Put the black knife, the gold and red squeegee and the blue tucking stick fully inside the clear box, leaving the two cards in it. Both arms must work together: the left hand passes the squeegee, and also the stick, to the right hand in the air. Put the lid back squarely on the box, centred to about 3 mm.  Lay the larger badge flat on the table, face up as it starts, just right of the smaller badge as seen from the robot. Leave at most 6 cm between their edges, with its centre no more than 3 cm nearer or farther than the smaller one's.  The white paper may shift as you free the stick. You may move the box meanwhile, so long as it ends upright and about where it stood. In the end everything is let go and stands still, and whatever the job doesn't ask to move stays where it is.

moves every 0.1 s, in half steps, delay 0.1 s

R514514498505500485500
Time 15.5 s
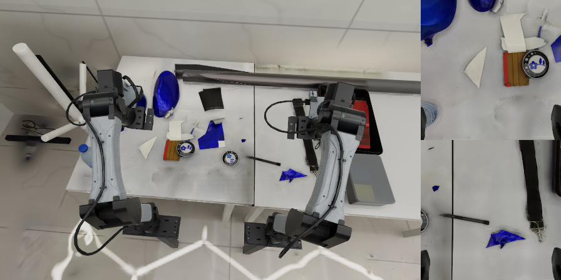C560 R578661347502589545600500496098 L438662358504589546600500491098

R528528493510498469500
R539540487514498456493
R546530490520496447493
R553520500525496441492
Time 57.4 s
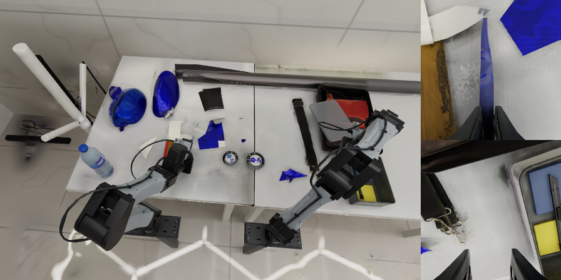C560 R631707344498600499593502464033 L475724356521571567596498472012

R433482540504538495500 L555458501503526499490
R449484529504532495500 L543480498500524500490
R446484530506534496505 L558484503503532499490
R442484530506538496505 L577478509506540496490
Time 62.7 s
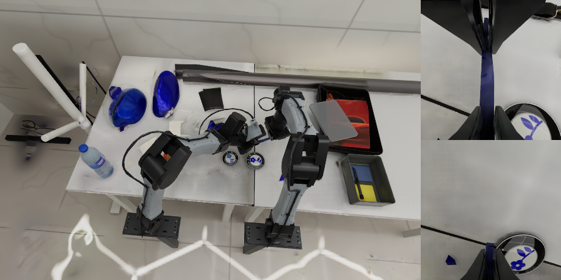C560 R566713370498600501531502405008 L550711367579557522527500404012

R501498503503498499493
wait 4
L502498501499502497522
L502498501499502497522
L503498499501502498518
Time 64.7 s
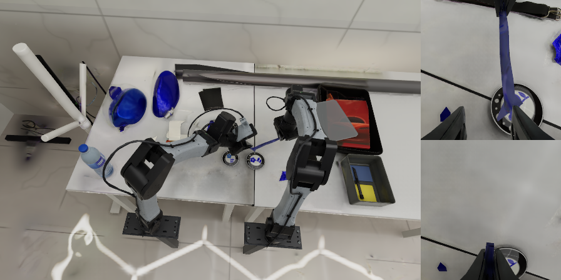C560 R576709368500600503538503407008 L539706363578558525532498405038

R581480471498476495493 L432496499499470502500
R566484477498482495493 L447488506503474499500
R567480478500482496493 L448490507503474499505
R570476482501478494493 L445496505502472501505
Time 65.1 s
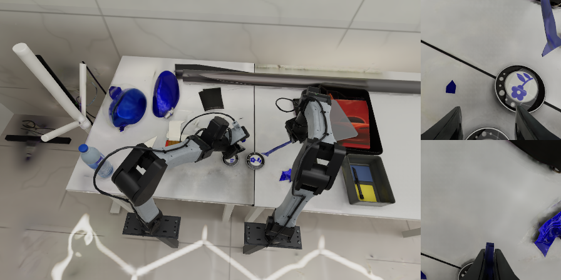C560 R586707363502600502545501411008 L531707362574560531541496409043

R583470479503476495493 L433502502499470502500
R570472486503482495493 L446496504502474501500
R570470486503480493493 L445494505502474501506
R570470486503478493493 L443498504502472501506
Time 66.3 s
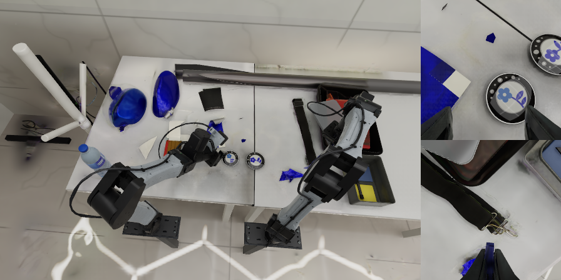C560 R619697352510599505567497426008 L510711359560562550567495426058

R590512486499476497493 L426516494496468505500
R575514490500482500493 L440510497498474504500
R576516493501480498493 L440512497497474505506
R578516494501476498493 L434516494496472505506
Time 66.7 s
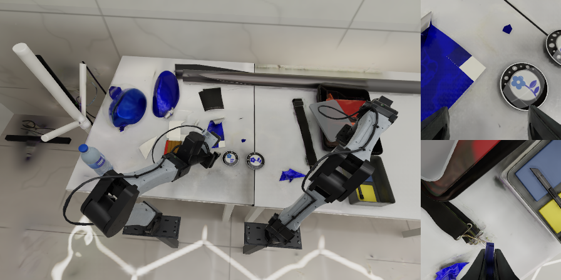C560 R630696348512599505573495432008 L503712358555563555574495433063

R591514494502474496493 L425520490495468506500
R575516495503480499493 L438516491495474506500
R574516492503480499493 L438516491495474506505
R576516493503476499493 L434518491495472506505
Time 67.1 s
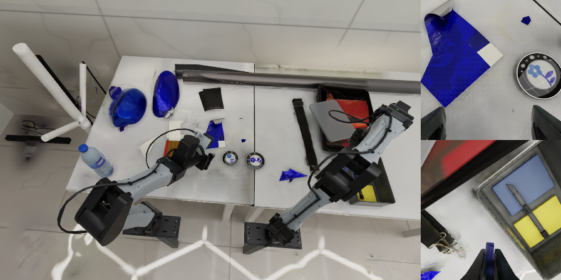C560 R640696344514599505579492439008 L496713357549564560580495440068

R592514492503474497493 L423524486495468506500
R573518494504482500493 L437520489495474506500
R572522491504480502493 L434520490495474506505
R574522492504476502493 L431522488494472508505
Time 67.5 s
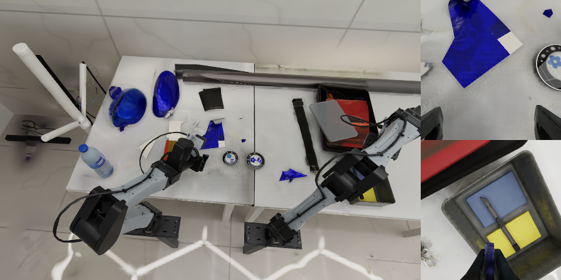C560 R652695341518598506584488447008 L489715356542565564586495449073

R587522494504474500493 L422524484494468508500
R571554493501480507493 L414526482494464508506
R548586496497486516493 L405528481492462507506
R523588506497490521493 L418528482492468507500
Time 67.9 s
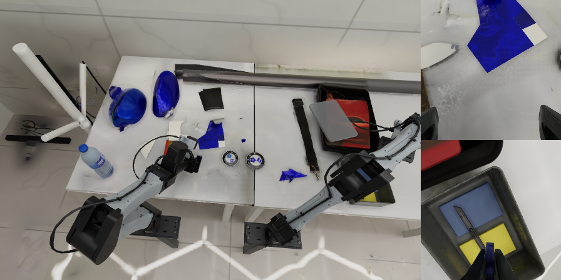C560 R663697338519598507588486455008 L480716354533566568592495460080

R515596511499494522493 L421528481491468509505
R509592513500498520493 L425528481491470509505
R509588513501500518493 L423528480491470509500
R508576512501500516493 L440524481492476507500
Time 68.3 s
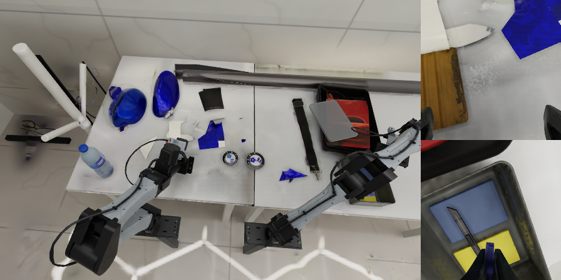C560 R665708338511599502591491459008 L470718353522568570596496473086

R508574512502500514493 L448522483494480508506
R509566513503502512493 L453520483495480506506
R509562513504502511493 L451520482495480506500
R510562511503502512493 L455518484495482506500
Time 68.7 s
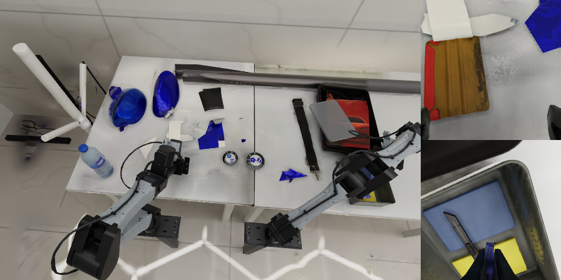C560 R665715338506600500591494459008 L464720352516569571598496481092

R510558511504502511493 L461518484495484506500
R509552513504502511493 L463518485493486506500
R507546510505502509493 L465518484495486506500
R507546510505502509493 L465516484495486506500
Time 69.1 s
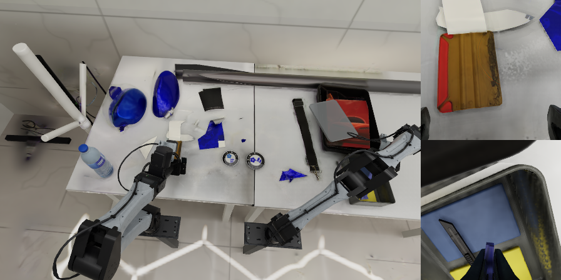C560 R665720338503600498591496459008 L461720351513570571599496486092

R505546509504502511493 L470516484495488506500
R505548509504502511493 L471516487495488506500
R505544509504502511493 L474516486495490506500
R503536508505502509493 L477516487496490505500
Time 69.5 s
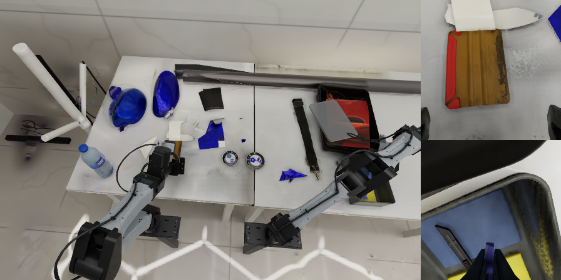C560 R665722338502600497591497459008 L459721351511570571599497488092

R503530508506502507493 L479514488496492505500
R503528508506502507493 L479514488496492505500
R503528508506502507493 L481512489496492505500
R504526506506502507493 L485510489496494505500
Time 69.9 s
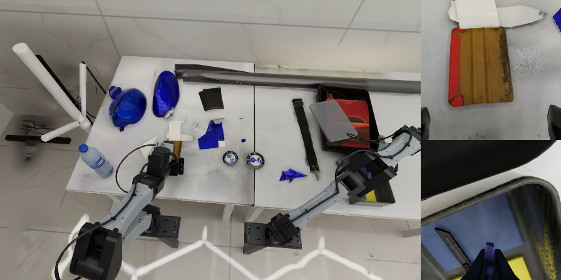C560 R665724339501600498591498459008 L458721350509570570599497490092

R503520503505502504493 L490506493498496504500
R504508502 L494504495
R504498500 L496502498
hold
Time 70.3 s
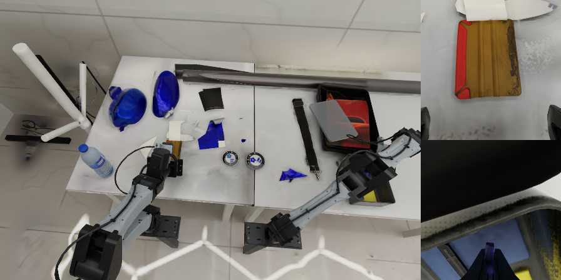C560 R666727339499600500591501458008 L456723349506571570600499492092

hold
hold
R500498500500500500516
R500498500500500500516
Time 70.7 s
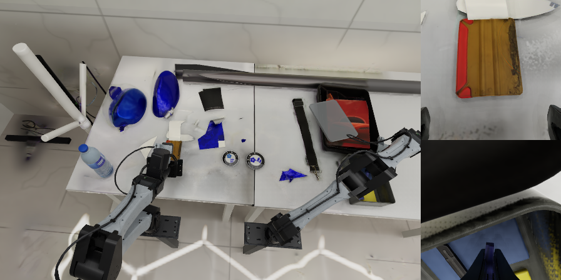C560 R666727340499600500591501458008 L456723349506571570600499492092

R498498499500500500513
hold
hold
hold
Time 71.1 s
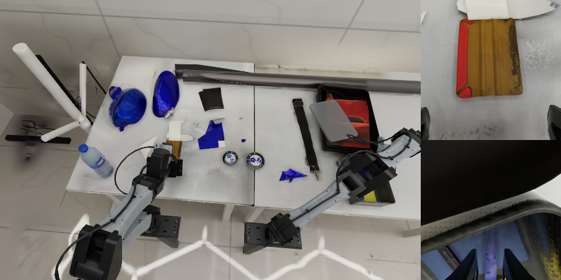C560 R666727340499600500591501458022 L456723349506571570600499492092

R498468499503500495500 L503512523500498500500
R498438499505500489500 L503524546
R500416500509500484500 L505528562503496499500
R504412502509500484500 L507512556507496499500
R505414503510500483500 L511486552518500495500
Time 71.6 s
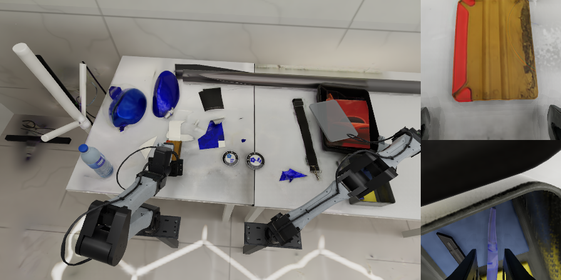C560 R665723339501600501591500458022 L455731351503577564600501495092

R504430502509500486500 L511476547520500494500
R500440500505500489500 L508488535515500496500
R500442500505500489500 L508498526510500498500
R500446500504500491500 L506500520508500497500
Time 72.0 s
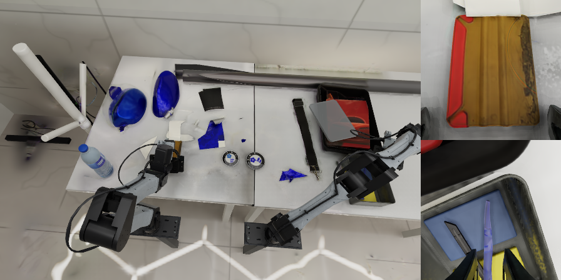C560 R666715340506600504591496458022 L456731356504574568600500495092

R500446500505500489500 L504502515505500498500
R500446500505500489500 L504502511
R502444501505500489500 L503504508
R502446501505500489500 L503506508
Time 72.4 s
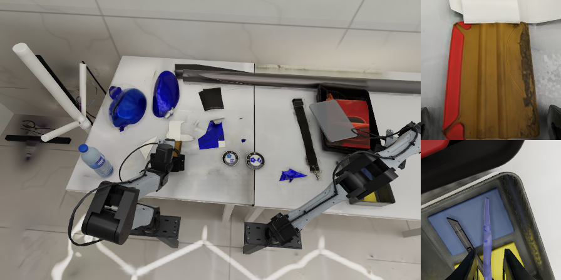C560 R666712340508600505591495458022 L456731358504572569600499495092

R502452501504500491500 L502508505
R502456501504500491500 L503506503
R502456501504500491500 L501504503
R502458501504500491500
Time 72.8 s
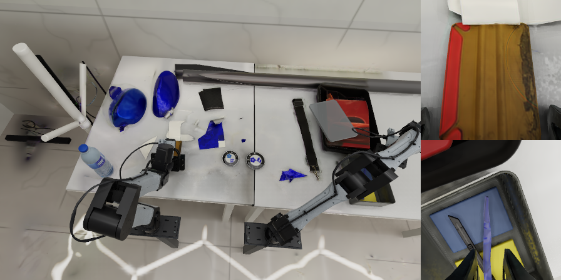C560 R666711339508599506591495458022 L456732359504572569600499495092

R502460501504500491500 L502504501
R502462501503500493500 L501504498
R502466501503500493500 L501504498
R504470502503500493500
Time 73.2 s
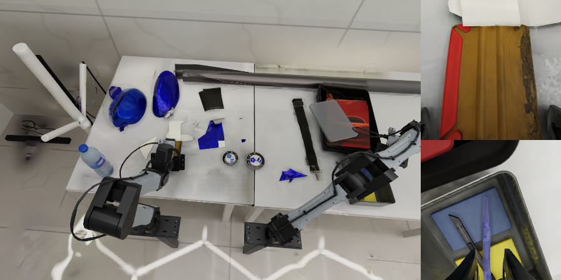C560 R666709339509599506591494458022 L456732359504572570600499495092

R502478501
R502488501
hold
R502504501
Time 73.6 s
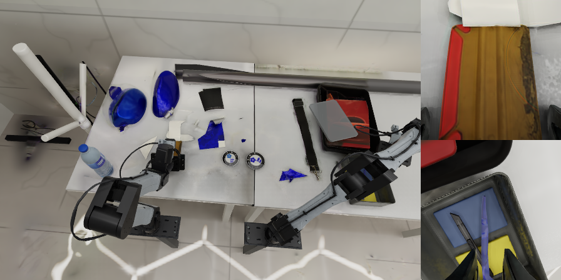C560 R666705340512599508590492458022 L456732359504571570600499495092

R502506501
R502506501
R502506501
R502506501
R502506501
R502506501
R500506500
R500506500
R500508500
R498508499 L501502498500500500470
R500506500 L501502498500500500470
R498508499 L501502498500500500483
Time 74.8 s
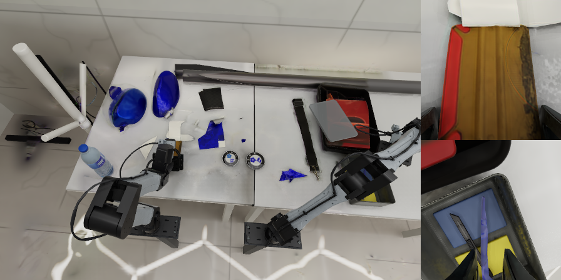C560 R666704340513599508590492458022 L457732359504571570600499495076

R498506499 L501502498497500501491
R500506500 L501502498497500501491
R498506499 L501502498499500502491
R473506512498506504507 L505490485
R445506523500514504507 L509478471497500501490
R439504523500516504500 L509474467
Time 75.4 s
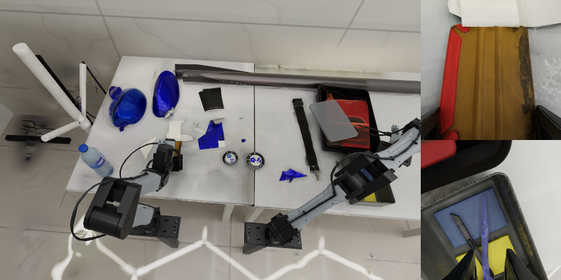C560 R665706340511599507590493457027 L457732358504571570600499495072

R433480531504518500507 L515452476
R441458532508520493507 L520436485
R446456526508522493500 L525424494
R436464528507526494508 L542422509508508497490
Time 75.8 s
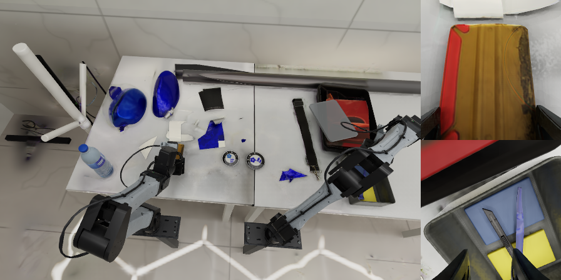C560 R653709344506600505587497451035 L460727353506573568600499493072

R427472530505528498508 L552438511510520498490
R439476523503524497500 L545460508507520499490
R436474523503526497507 L560464514511528496490
R434474523503528497507 L578460523514536493490
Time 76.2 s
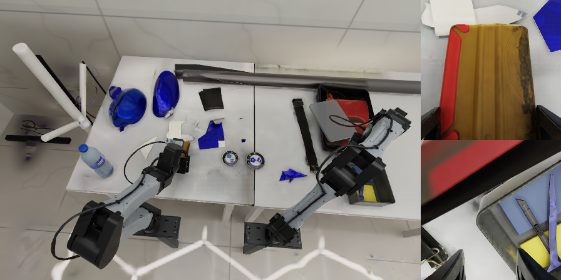C560 R643708349506600504582498443044 L466722353510573567599499486072

R444474516503524497500 L574460525514534493490
R435474521505524498507 L585454530518538490490
R430474523505528498507 L593446536521540488490
R440476516503524497500 L585446535521536488490
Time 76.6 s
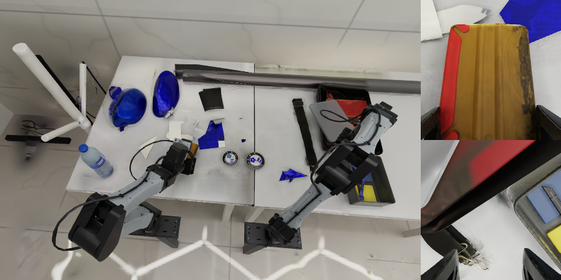C560 R633707352505600503576499435053 L475722353520574564596498471072

R434476523503526497507 L592446536521538488490
R429476520503528499507 L597444534524542487490
R440480512503524499500 L589446532521536488490
R432478513502526501508 L593444532522540486490
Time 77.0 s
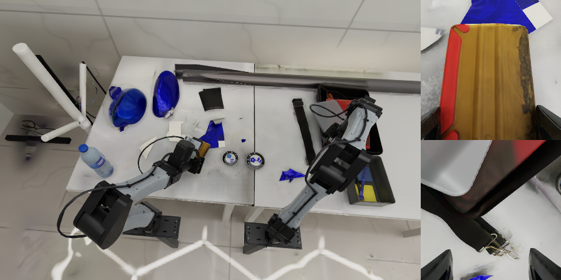C560 R622707357504600503569499428062 L485722354532573560590497456072

R428476513502528501508 L599442533523542484490
R439478509502524501500 L588444529522538486490
R429478511502526501507 L595444528522542486490
R423478513502528501507 L599442528523544484490
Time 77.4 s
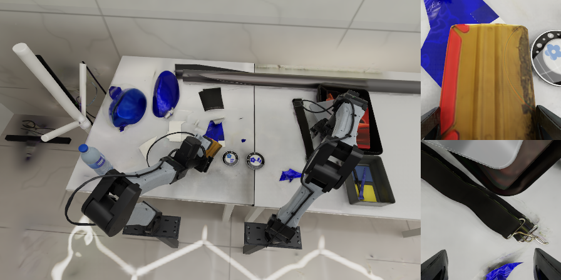C560 R612706361503600503562500422071 L495721356544571555581495442072

R437478508502526501500 L591444527522538486490
R429478511501526503507 L595446524523542484490
R427480510501528503507 L599444524521546483490
R438480506503524503500 L588446523520540485490
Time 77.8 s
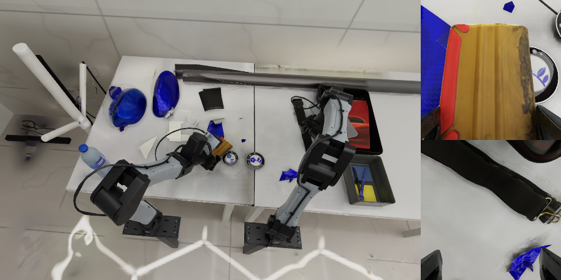C560 R602706365502600502554500416080 L505720358554569548570495429072

R428478513503524503507 L596444522521542483490
R424476516503528503507 L600444517521546483490
R435476512503524503500 L589448517520540485490
R429478516504526506508 L596448516520544485490
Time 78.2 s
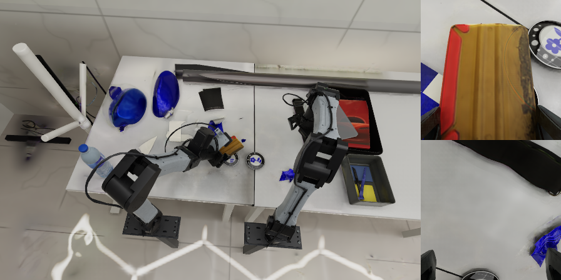C560 R591706368501600501545500411088 L516719361564566540557494418072

R426482517504530506508 L600448513521546483490
R441484513502526505500 L588450514518540484490
R435496507500520504500 L591454513516538485490
R440508501500516504500 L590454511516536485490
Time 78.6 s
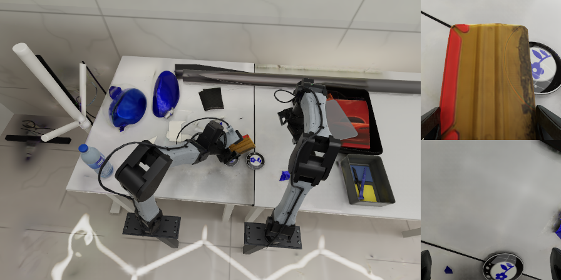C560 R581704372500600503536502407096 L527717363572563530542495409072

R444516496498514504500 L592456511515534487490
R451522493499510502500 L582462509512526488490
R463516494502508501500 L567466507510518492490
R472514494504506502500 L558468507508512493490
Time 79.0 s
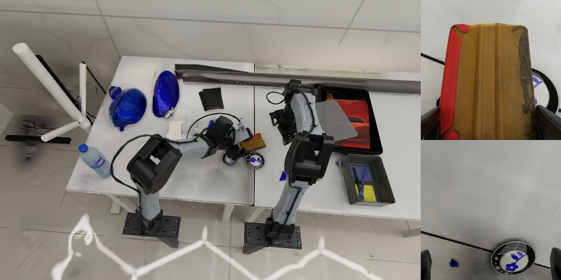C560 R573708372499600500532501405096 L538715365577560523531497405072

R478504494506504501500 L551468508508510493490
R480498495506504501500 L546470510508508493490
R480492495507502499500 L539472511508506493490
R481488498509502500500 L537472510508504493490
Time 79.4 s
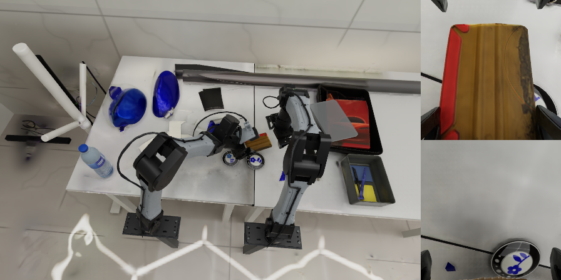C560 R570712371498600499530499405096 L544715366577560521528497404072

R483490494506502501500 L537470510508504493490
R485490495506502501500 L538470513508504493490
R485490493 L535470514508502493490
R487486494 L527472513508502493490
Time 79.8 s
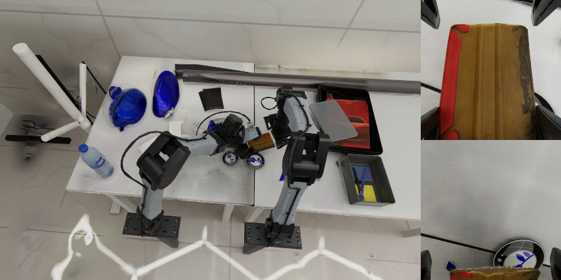C560 R568714371498600500529500404096 L547715366578559520527497404072

R489482495 L522472510508502493490
R493480497506500501500 L520472509508502493490
R494480495 L520472509508502493490
R494480495 L520472509508502493490
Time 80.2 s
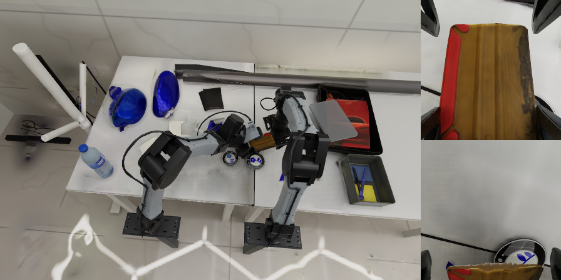C560 R567714371498600500529500404096 L548715366578559520527498404072

R494484495 L516474508507502494490
R495492497 L512480508504500495490
R497500497 L506488505
R499504497 L503494503
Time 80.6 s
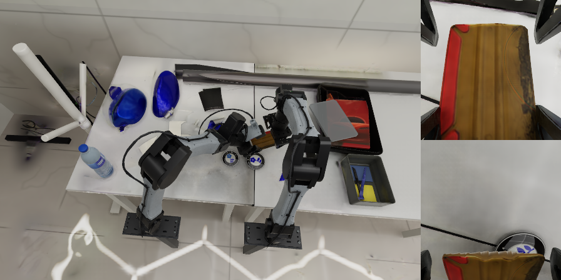C560 R567711370498600503529503405096 L550712367579557521526499404072

R501504498
hold
hold
hold
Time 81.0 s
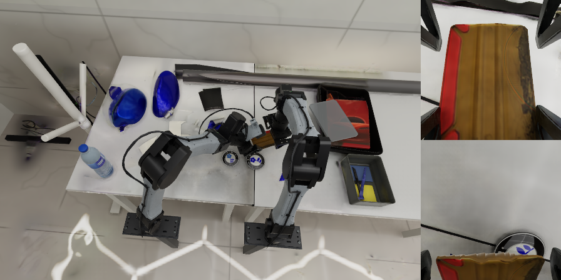C560 R566711370498600503529503404096 L550711367579557522527499404072

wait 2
R500502500498502499500
R500502500498502499466
R500504500498502499466
R500502500500502500481
R499502502500502500490
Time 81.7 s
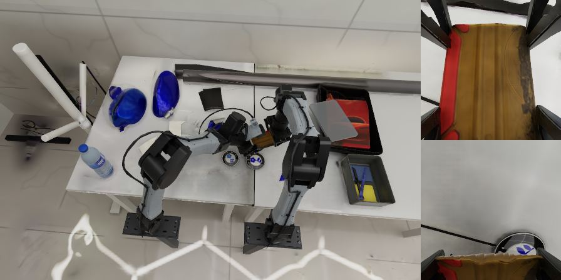C560 R566711370498600503529503404073 L550711368580557522527499404072

R499502502500502500490
R500502500500502500490
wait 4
L500500500500500500522
L500500500500502500522
L500502500500500500516
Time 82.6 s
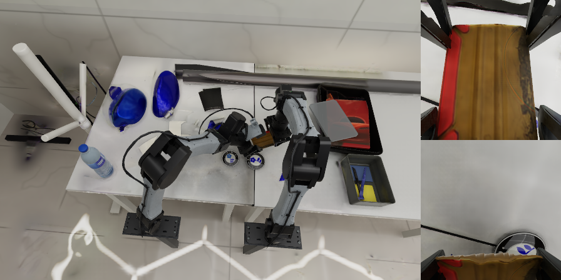C560 R566711370498600503528503404073 L550711368580556522527500404085

hold
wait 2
L483478494
L465454490
L449432487
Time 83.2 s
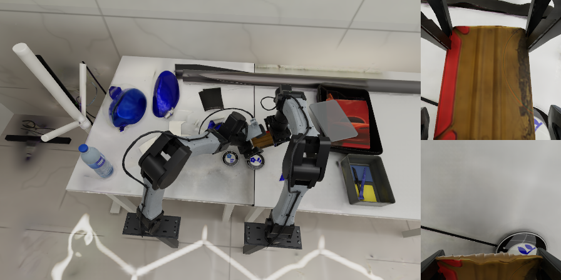C560 R566712370498600503527503404072 L550711367579557522527499404093

R527496488501500498490 L450430484
R555492477501504498490 L454448485
R579486468502506496490 L459482483
R573476476504508495490 L467508480496504505500
